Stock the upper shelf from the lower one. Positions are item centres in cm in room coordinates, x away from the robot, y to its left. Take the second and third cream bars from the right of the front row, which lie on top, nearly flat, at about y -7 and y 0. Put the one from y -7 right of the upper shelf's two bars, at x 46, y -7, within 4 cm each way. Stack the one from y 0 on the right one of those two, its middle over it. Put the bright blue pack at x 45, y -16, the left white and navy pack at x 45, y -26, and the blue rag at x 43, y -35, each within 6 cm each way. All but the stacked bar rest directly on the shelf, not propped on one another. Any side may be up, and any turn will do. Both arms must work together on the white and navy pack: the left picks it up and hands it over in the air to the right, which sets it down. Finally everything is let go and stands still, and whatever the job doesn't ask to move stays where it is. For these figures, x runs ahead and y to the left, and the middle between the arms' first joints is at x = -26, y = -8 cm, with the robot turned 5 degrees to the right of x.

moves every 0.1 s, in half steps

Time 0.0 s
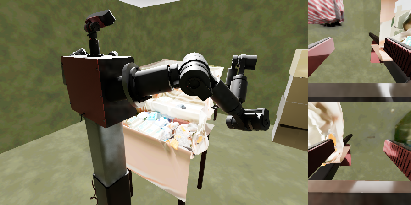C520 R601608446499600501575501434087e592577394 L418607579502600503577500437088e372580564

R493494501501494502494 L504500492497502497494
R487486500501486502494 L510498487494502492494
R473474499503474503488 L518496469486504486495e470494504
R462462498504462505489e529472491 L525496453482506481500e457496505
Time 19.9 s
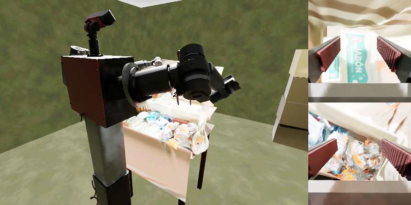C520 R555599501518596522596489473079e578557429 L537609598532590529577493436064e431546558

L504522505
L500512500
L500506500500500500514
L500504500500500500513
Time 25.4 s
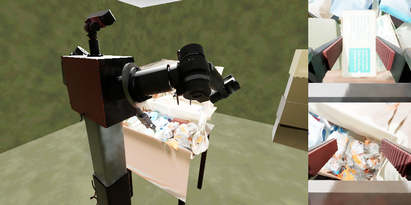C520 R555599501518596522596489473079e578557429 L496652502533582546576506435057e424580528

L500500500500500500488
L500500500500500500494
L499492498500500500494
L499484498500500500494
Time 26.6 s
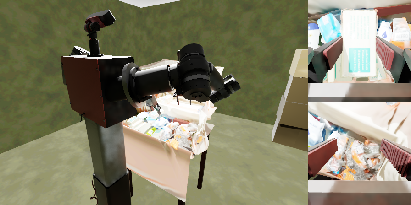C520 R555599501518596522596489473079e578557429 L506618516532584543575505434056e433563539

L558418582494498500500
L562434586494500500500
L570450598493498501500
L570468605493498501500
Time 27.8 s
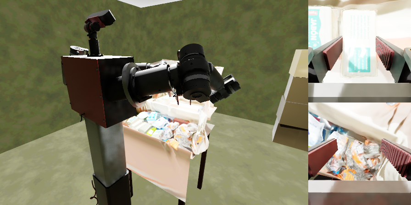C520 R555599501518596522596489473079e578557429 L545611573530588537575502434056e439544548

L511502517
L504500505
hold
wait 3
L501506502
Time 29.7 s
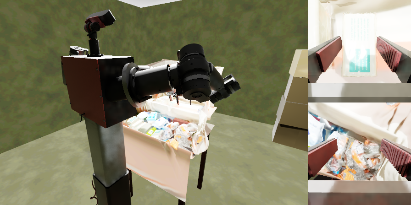C520 R555599501518596522596489473079e578557429 L548620576529589536575502434065e441545543

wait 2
L497488497
L494476492
L485460482
L475446474500496500500
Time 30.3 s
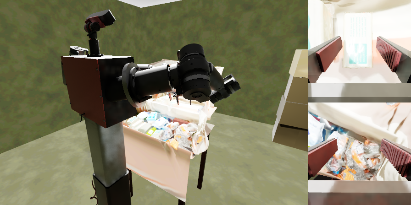C520 R555599501518596522596489473079e578557429 L546615572528589536576502435065e440544545

L455450459502494499520
L438456448505492496520
L421474433506490495515
L406492425507486496505
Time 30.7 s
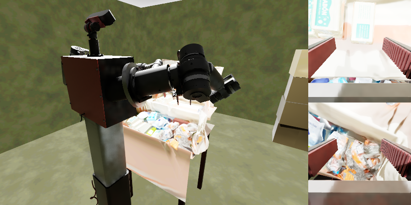C520 R555599501518596522596489473079e578557429 L532607560528587542582501442084e435548550

L399502423506486498500
L401502419505486496500
L404514426506484495500
L407522429509484495500e485564463
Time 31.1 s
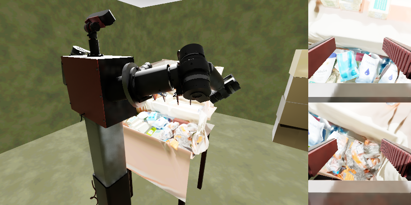C520 R555599501518596522596489473079e578557429 L511608546525583550589501454084e430558549

L420548439507484496500e484568456
L432572453506480495500
L449584470507482496500
L463588481507484496500
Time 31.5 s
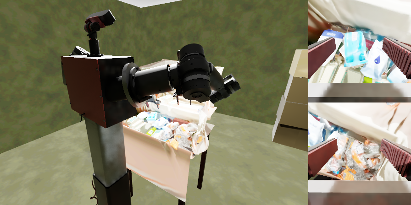C520 R555599501518596522596489473079e578557429 L498621537521579557595498468084e427570541

L477564491505488496500
L485542494503492500500
L493520498
L499506498
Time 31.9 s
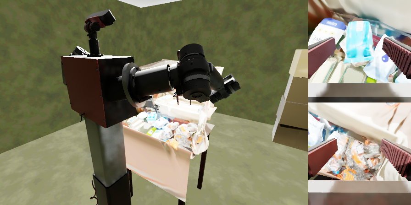C520 R555599501518596522596489473079e578557429 L495629536518578560596498473084e424575538

hold
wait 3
L501508504500500497500
L501516507499502496500
L501528510498502494500
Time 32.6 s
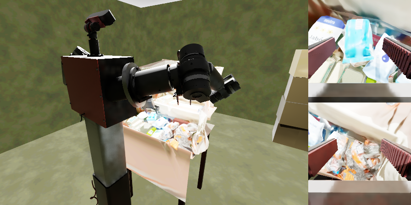C520 R555599501518596522596489473079e578557429 L496632537520578559596496472084e423576538

L503536519499500493500
L503536519
L503530516
L504524515
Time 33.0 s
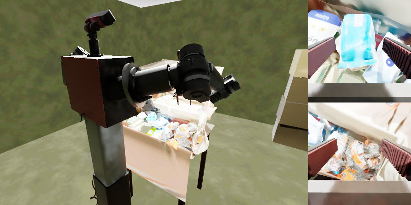C520 R555599501518596522596489473079e578557429 L497638540523578559596493472084e419578541

L504524515
L502516509
L500510506
L500504503499500498494
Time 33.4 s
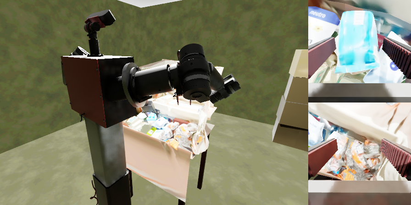C520 R555599501518596522596489473079e578557429 L497641541523578559596493472084e418578541

L500502503500500500494
L501500502500500500488
L500500500500500500488
L500500500500500500488
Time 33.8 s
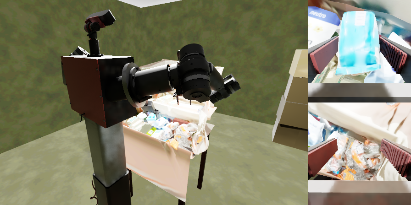C520 R555599501518596522596489473079e578557429 L497641542523578559596493472072e418578541

L500500500500500500488
L500500500500500500494
L497494497500500500494
L494490492500500500494
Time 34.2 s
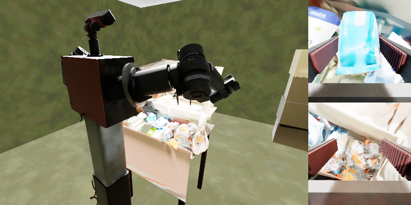C520 R555599501518596522596489473079e578557429 L497641541523578559596493472071e418578541

L491472486500502500504
L489454483
L489428481498508501500
L490406479497516503500
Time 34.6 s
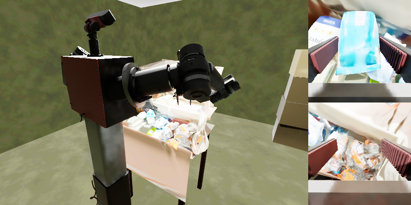C520 R555599501518596522596489473079e578557429 L494630537525578557594494467071e419576543

L501396486497524503500
L510390494495528504500
L539406503494530502500
L560428509494528502500
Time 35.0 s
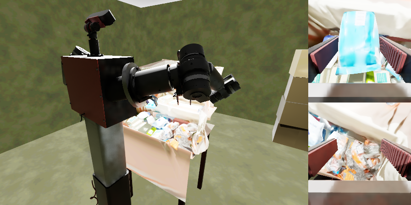C520 R555599501518596522596489473079e578557429 L499610536533581548585497447071e423568549

L588452518496524501500e523458518
L609470524497522503500e526460509
L620482527497520503500
L620486527496518501500
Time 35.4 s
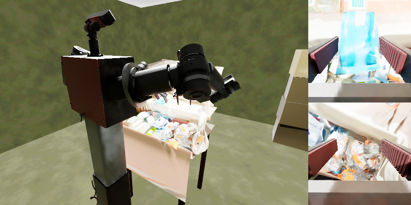C520 R555599501518596522596489473079e578557429 L521605541539583540574497433071e429559551

L619498536496512501500
L616506541497508500500
L611518548
L609524549
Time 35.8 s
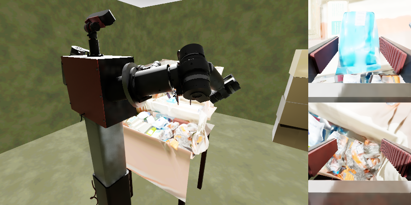C520 R555599501518596522596489473079e578557429 L546607550541584536570496429071e436550547

L594526546
L582522538
L553516529
L533510517
